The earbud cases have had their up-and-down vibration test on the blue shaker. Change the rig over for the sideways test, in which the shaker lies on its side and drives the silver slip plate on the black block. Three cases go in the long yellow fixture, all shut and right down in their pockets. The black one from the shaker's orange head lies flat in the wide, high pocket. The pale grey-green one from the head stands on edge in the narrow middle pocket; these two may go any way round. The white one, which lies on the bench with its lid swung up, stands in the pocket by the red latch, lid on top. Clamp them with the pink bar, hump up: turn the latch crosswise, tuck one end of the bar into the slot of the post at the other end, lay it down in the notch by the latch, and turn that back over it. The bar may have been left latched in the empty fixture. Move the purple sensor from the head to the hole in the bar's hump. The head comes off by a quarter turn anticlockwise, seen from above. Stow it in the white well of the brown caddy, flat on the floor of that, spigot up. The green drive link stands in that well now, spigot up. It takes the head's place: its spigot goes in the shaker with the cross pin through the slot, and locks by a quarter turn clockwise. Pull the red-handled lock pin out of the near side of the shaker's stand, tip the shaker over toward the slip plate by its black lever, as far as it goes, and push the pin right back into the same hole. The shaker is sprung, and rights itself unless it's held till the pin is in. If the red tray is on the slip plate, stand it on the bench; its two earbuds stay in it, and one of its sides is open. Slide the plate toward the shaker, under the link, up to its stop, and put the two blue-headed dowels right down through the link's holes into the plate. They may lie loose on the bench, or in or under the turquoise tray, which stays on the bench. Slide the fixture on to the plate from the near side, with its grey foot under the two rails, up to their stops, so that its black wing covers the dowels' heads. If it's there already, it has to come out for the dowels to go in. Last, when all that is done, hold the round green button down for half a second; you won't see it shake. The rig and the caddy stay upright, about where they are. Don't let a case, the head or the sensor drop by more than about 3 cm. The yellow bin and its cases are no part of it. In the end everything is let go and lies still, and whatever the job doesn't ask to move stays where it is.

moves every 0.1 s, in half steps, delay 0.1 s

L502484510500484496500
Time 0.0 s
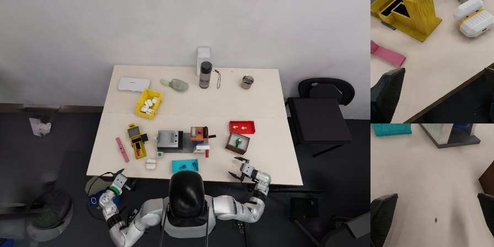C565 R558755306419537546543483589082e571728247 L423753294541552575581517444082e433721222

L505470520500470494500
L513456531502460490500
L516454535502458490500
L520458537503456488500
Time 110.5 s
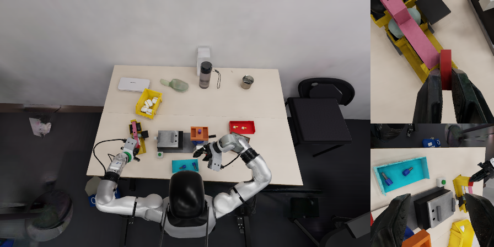C565 R510709302436574478423437510056e570681282 L431746326519577560595500469010e421688259

L498500500500458500500
L498500500500458500500
L498500500500458500500
L496502502502464502500
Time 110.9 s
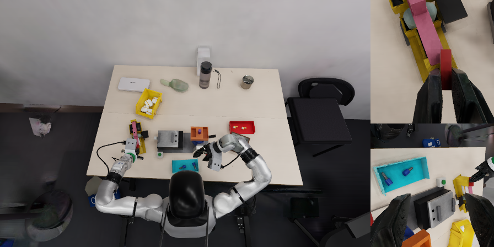C565 R510709302436574478423437510056e570681282 L430746326503577563600500495010e420690259

L500500500500474502500
L502498500498470500500e492638498
L506492502496478500500e494630500
L497490488496486498500
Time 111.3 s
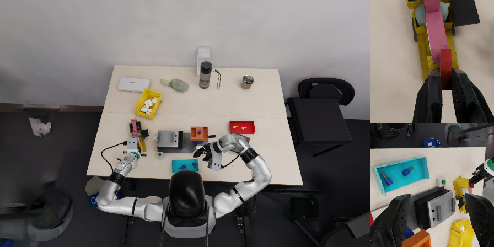C565 R510709302436574478423437510056e570681282 L432746329493576565599499513010e420697259

L485490485496496504500
L488494493
L492496500
L494496500
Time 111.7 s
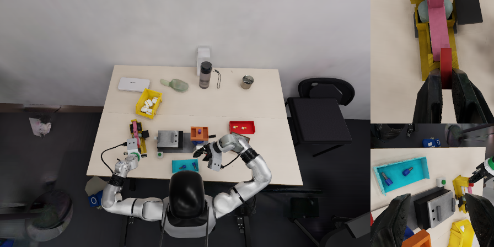C565 R510709302436574478423437510056e570681282 L431746326492578562599500513010e420706259

L494496500
L496496500
L496496502
L496496502
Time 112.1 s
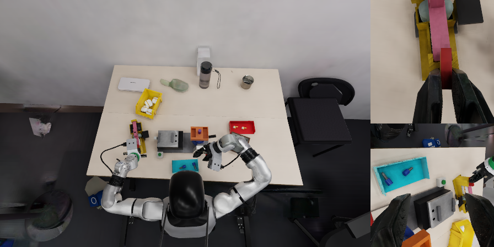C565 R510709302436574478423437510056e570681282 L431746326492578562599500513010e420706258

hold
hold
R493496478502488496500 L500498502502500500518
R486494457504474490500 L500498502502500500518
R481492441505466488500 L501478484504502500512
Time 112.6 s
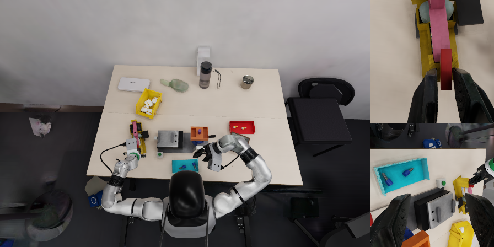C565 R510708299439576476421439504056e569680282 L430746326491578562599500514026e420707258

R488494459502478492500 L501480484
R495496482500490498500 L501482488e518560507
R498498496 L498488498e511534513
L502500496
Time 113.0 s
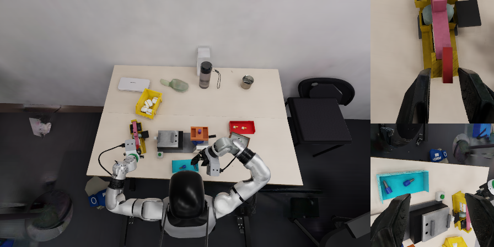C565 R508707294445578471419441495056e568679283 L431743325493576564599498513028e421713258

L496500496
L502504496
L506506498
L504504498
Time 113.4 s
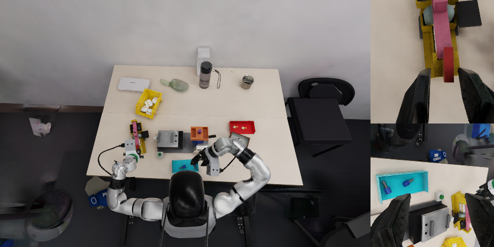C565 R508707294444578471420441496056e568679283 L430743324491576564599500513028e422715259

L504502500
hold
hold
hold
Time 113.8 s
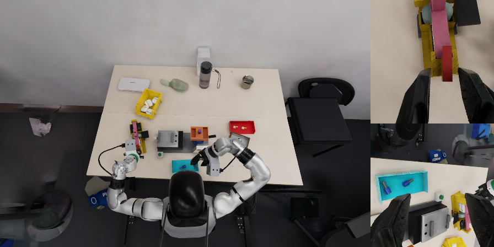C565 R508707294444578470420441496056e568679283 L430743324492577564599500513028e422715258

hold
L508484500508514500500
L514470501516526501500
L532458505520536501500
L547452514518538501500
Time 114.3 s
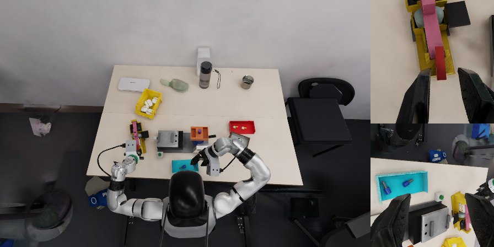C565 R508707294444578470420441496056e568679283 L433740324501572569600499500028e422715258

L565458517514536499500
L571468517508532498500e495474520
L575480514504530498500e497472524
L581482514502528496500
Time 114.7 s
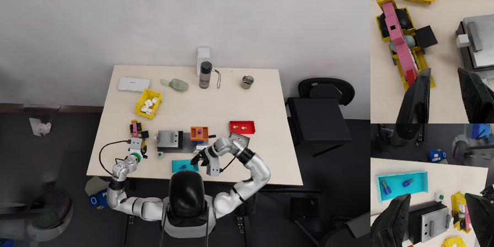C565 R508707294444578470420441496056e568679283 L444732328515567573598501479028e422713262

L586484512502530494500
L580486510502528496500
L580488508502528498500
L582488508502530498500
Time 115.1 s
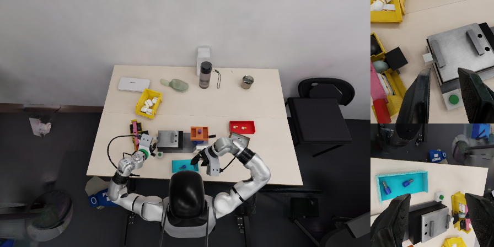C565 R508707294444578470420441496056e568679283 L459728331530563572593499462028e424710269

L578490506500528498500
L576492508500528498500
L576490510500528498500
L574488511502528500500e526486543
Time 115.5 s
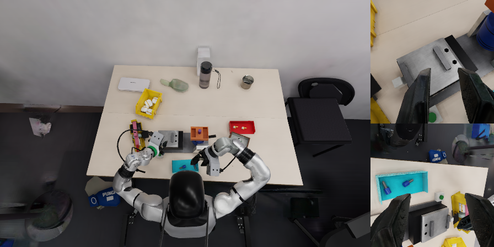C565 R508707294444578470420441496056e568679283 L475724332545560566583499445028e428710277

L571488513502526500500e528482541
L573488515502526498500
L575486518502526498500
L571488517502526500500
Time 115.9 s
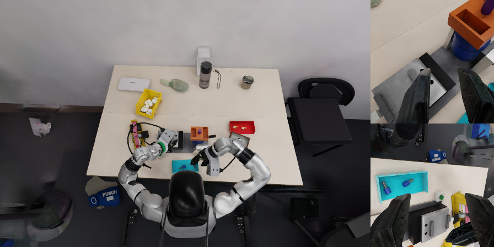C565 R508707294444578470420441496056e568679283 L489721334556558558572500430028e434707285

L571490517502526500500
L565492517500522500500
L543494516500514500500
L535496514500512498500
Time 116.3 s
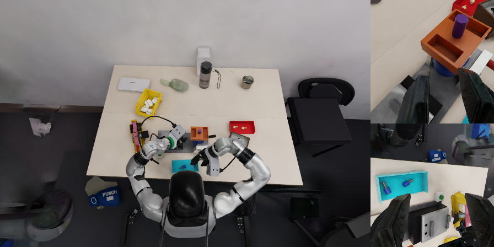C565 R508707294444578470420441496056e568679283 L500720336564559549561500421028e441705291

L535496512502512498500
L537492512502512498500
L532492511502510498500
L526492511502508498500
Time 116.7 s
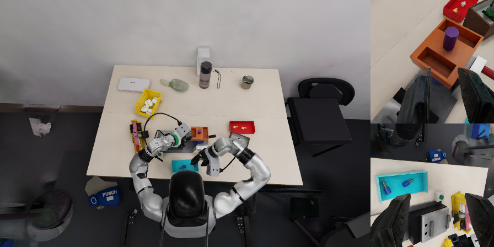C565 R508707294444578470420441496056e568679283 L506720337568558544555499416028e445704294

L522492509502506498500
L520492507502506498500
L520492507502506498500
L520490507504506498500
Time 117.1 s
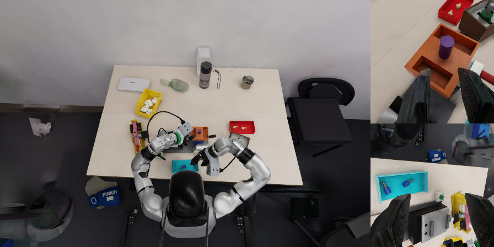C565 R508707294444578470420441496056e568679283 L509720338570558541552499414028e447703295

L520490507504506498500
L514492505
L508492504
L504490504
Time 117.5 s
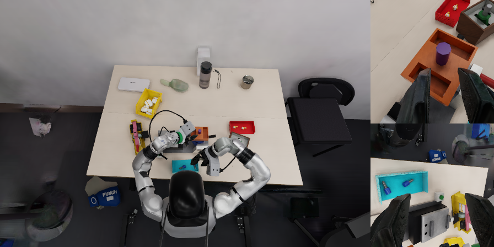C565 R508707294444578470420441496056e568679283 L511720338571558540550499413028e448702295

L504490502
L504490502
L504490502
L504490502
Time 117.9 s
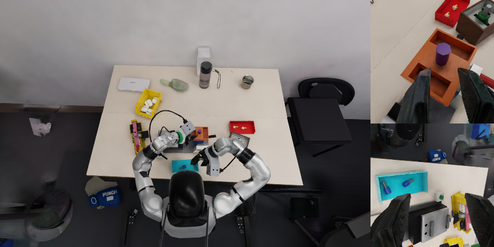C565 R508707294444578470420441496056e568679283 L511719339571558540549500413028e448702296

L504494502
L502496502
hold
hold
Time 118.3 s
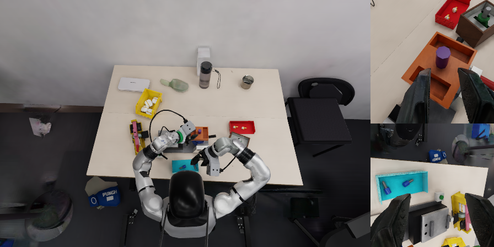C565 R508707294444578470420441496056e568679283 L511719339571557540549500413028e449702296

hold
L510508506
L518514511498502500500
L519518513
L513518513
L512516509
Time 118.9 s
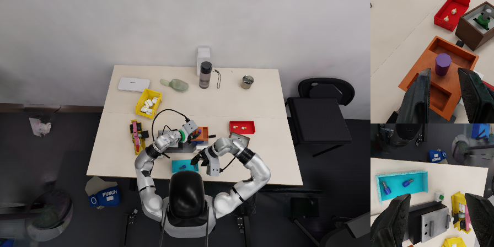C565 R508707294444578470420441496056e568679283 L515721341572557539549499413028e451702297

L510514508
L510514506
L508510504
L508508504
